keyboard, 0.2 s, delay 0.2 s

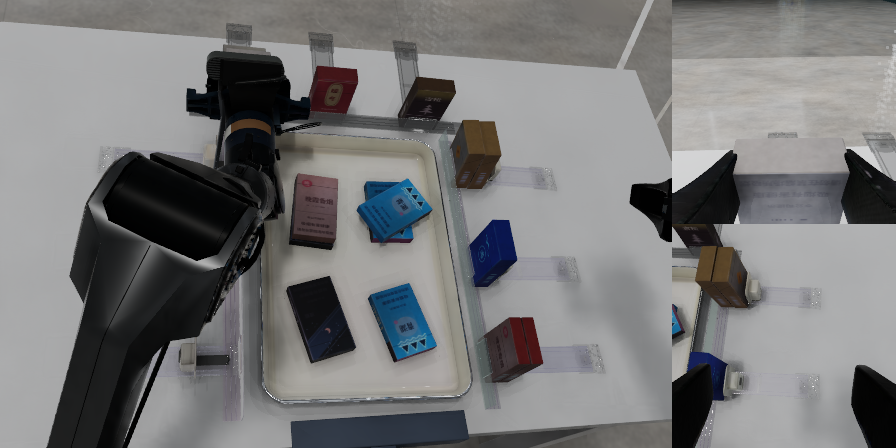R 457 468 324, -11 77 62, 99 2 14, 72. L 18 612 539, -7 20 98, 100 -1 7, 49. Camera 719, 19 87 46, 98 -21 0

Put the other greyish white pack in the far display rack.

R> x1 L> d1 f5 k1 x4
